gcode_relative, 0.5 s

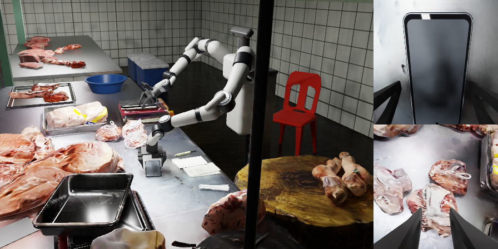R 455 -335 199, 78 7 -62, 26 -94 21, 35. L 518 109 26, -3 -17 -99, -98 22 -1, 89. Camera 931 1690 831, -33 -88 -34, -94 35 0

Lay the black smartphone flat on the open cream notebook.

T1 G91 G1 X0.0 Y0.0 Z0.0 A0.0 B0.0 C0.0 S35.2
T2 G91 G1 X0.5 Y0.1 Z1.3 A0.2 B0.0 C0.0 S65.5
